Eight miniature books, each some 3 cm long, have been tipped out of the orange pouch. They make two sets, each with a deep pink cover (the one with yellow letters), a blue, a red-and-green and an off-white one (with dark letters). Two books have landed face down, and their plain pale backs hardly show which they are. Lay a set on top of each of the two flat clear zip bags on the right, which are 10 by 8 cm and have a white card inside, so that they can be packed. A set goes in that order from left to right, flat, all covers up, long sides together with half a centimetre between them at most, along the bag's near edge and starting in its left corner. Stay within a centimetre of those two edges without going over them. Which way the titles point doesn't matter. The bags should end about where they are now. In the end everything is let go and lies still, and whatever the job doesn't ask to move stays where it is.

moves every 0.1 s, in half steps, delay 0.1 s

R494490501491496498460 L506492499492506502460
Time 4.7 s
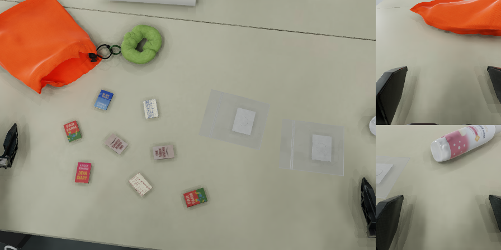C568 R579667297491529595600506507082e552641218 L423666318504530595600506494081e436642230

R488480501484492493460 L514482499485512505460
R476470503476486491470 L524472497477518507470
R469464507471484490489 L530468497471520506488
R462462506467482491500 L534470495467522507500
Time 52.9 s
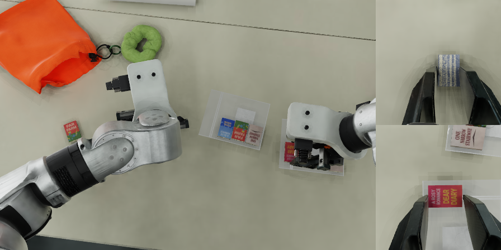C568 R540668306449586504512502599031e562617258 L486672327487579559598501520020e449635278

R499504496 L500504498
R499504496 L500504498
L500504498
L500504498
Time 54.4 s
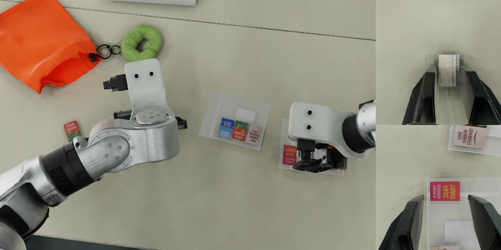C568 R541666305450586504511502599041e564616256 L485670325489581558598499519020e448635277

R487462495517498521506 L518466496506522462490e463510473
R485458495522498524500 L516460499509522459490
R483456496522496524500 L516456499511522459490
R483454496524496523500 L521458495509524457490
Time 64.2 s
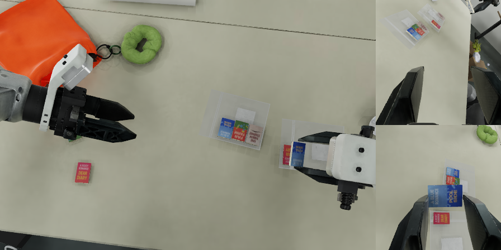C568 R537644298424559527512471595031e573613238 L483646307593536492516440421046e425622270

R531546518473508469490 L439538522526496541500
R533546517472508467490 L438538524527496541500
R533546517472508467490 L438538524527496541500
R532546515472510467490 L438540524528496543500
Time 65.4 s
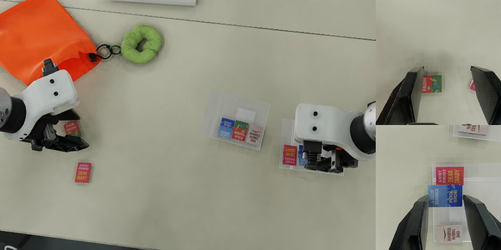C568 R544664303458591502512504599031e565614255 L462665312559580513537487408046e420617265

R508506508 L475510516512496516500
R510508506 L472510514509496514500
R509508504 L475508516511496514500
R507510505 L475508516511496514500
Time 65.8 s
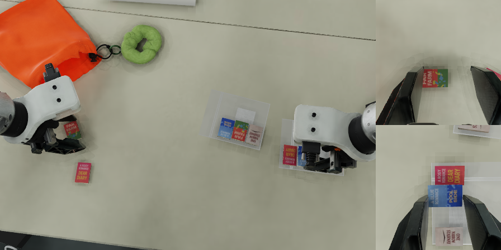C568 R545666303458591501512504599030e565614256 L460668313553583516538493408046e420617264

R507506505e499490506 L476504513509496512500
R507502505e501488504 L480500513506496509500
R505496505 L482498512505496505500
R504494507 L482496512505496505500
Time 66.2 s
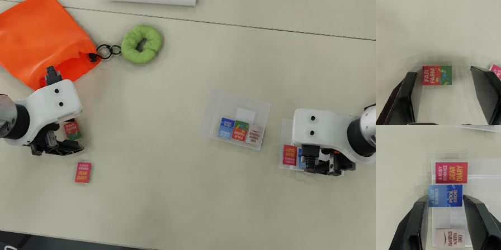C568 R545668303459591501511504599030e565614256 L459670313550585518538497407046e419617264

R506492509 L483494514505496505500
R504492509 L483494514505494505500
R503494505 L486494511503496503500
R503496503 L492494508
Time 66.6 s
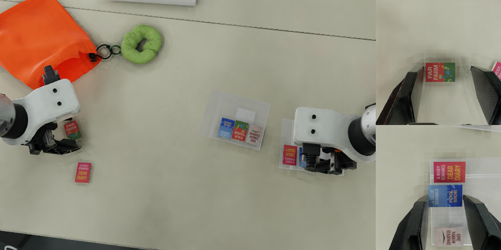C568 R545667304459591502512504599030e565614256 L458669314549585519539499408046e419617264

L495498503
hold
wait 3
R500502502 L498506500
R501504504 L498512502
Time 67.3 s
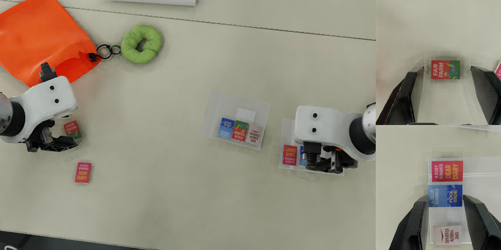C568 R546667304459591502512503599030e565614257 L456669315548585521540500408046e419617264

R501506504 L498518500
R499508504 L502522498
R500506502 L502516498
R500510500 L501512496
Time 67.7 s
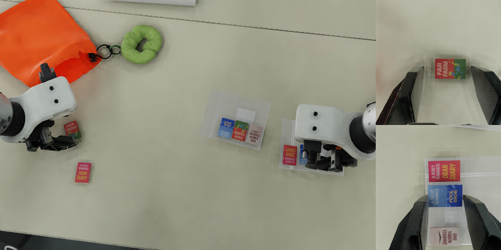C568 R546668305458591502513503599030e564614257 L456671315548585521540501408046e420617264

R500512500 L503506495
R502510500 L505506495500502498476
R502508498 L505506495500502498476
R501506496 L505506495498502498486
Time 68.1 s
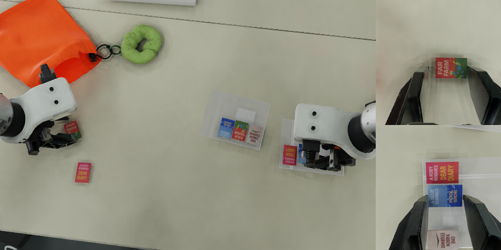C568 R546668305458591503513503599030e564614258 L456671315548585521540501408033e420618264

R501506496 L503506493498500498492
R501506496 L501506496498500500492
R499506496 L503504495498500500492
R499506496 L501504494
R499504496 L501504496
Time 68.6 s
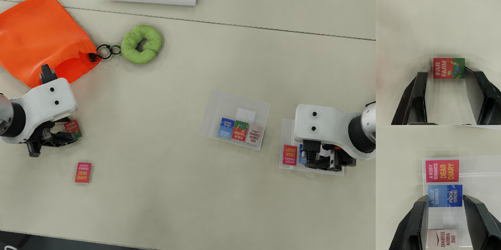C568 R546669305459591503513503599030e564614258 L456671315548585521539501408031e420618264

L501504496
L501504496
L501504496
L501504496
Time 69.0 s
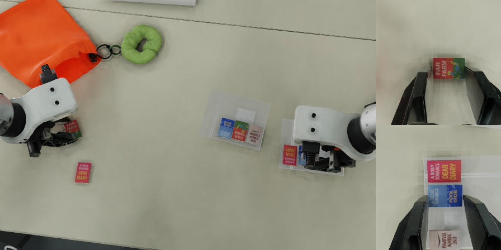C568 R546669305459591502512503599030e564615258 L456671315548585521539501408031e420618264

L501504496
L501504496
R500500500500498500514 L501504496
R500500500500500500512 L501504496
R500486502500500500507 L501490496
R500472502 L501476496
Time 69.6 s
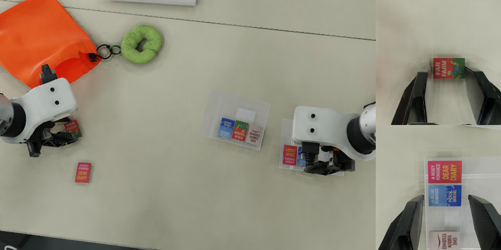C568 R546669305459591502512503599041e564615257 L456671315548585521539501408031e420618264

R500470502 L523466491498510500490
R498476502 L547458492502518498490
R499482504 L569462489502524500490
R501482504 L574472482500526500490
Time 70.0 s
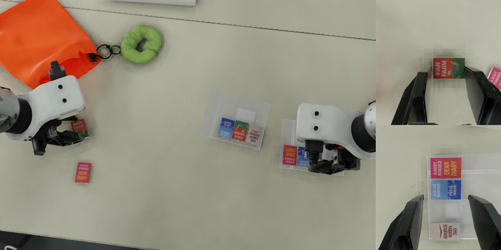C568 R547666304460592501512504599041e565613257 L461667314549585518533500406031e420616266

R501482506 L569482481500524500490
R501480506 L567488481500524502490
R501480504 L572488482500524502490
R503482503 L570490483500524502490
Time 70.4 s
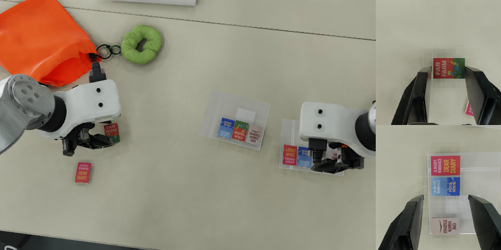C568 R547665304460592501512504599041e565612257 L475663310552585509518500402031e424617271

R503484503 L568496483500524502490
R503484505 L572496482502524502490
R503484505e502482502 L568496485503524503490
R505484505e502480502 L568498485503524503490
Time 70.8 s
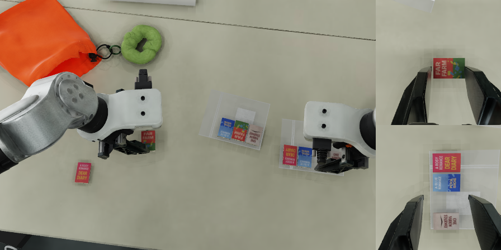C568 R548663304460592501512504599041e565611256 L489662307553585501503499400031e431620278

R506488501 L570500484502524502490
R506492499 L565502488500522502490
R509488502 L567502489502522502490
R509488504 L572502490502524502490
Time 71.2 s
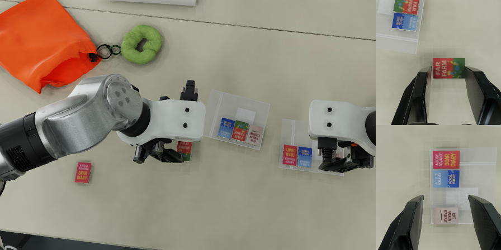C568 R549662304460592501511504599041e566609256 L502662303553585493488499401031e441621284

R507488503 L567502489502524502490
R507488503 L560506493502520502490
R507488503 L550508495504518501490
R505488505 L545506498504516501490
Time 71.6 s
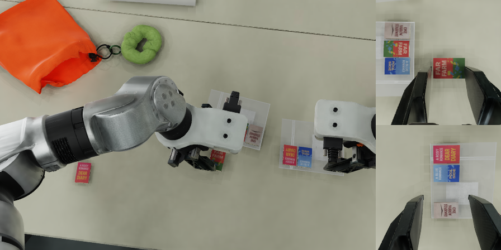C568 R551661303460592501512504599041e566609256 L514664300551585485474498403031e451621287

R505488505 L537504500504512499490
R503488505 L531502501504510499490
R501490506 L525498503504508499490
R501490506 L517494504504506499490
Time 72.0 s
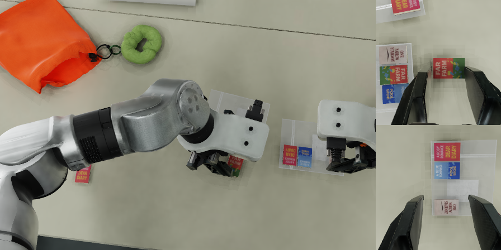C568 R552661303460592501511504599041e566608256 L520666299549585481467498405031e457622288

R503490505e501484504 L511498504504504499490
R503488505e501484504 L509502504
R506496501 L509506504505504497490
R505500497 L509508504
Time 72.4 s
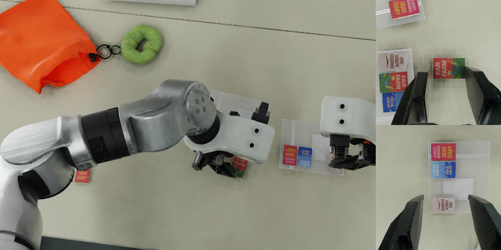C568 R552659304459591502511503599041e566607256 L521667298549585481466498406031e459622288

R506496501 L509508502
R504496499 L507502503
L505498503
L505494503
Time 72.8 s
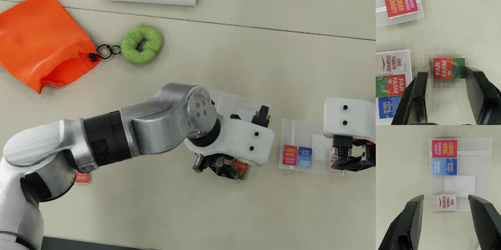C568 R553659303459591502512503599041e567607256 L522669298549585481465499406031e459623287

L505494503
L505494503
L505494503
L505494503
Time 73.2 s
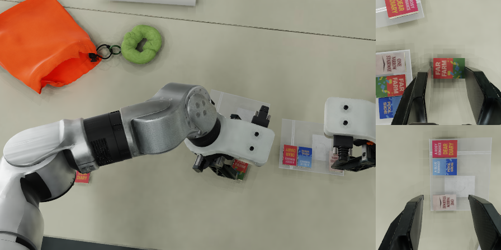C568 R553659303459591502512503599041e567607256 L522669298549585481465499406031e459623287

L505494503
L504496501
hold
hold
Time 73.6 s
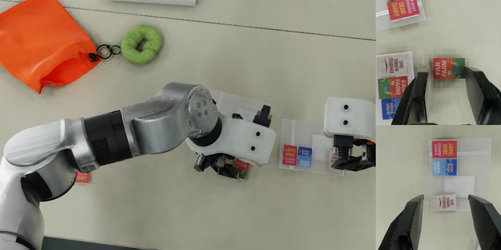C568 R553659303459591502512503599041e567606256 L522669299549585481465500407031e460623288

hold
L500506500
L498512498500502500490
L498514498
L497516497
L497514497
L499510496
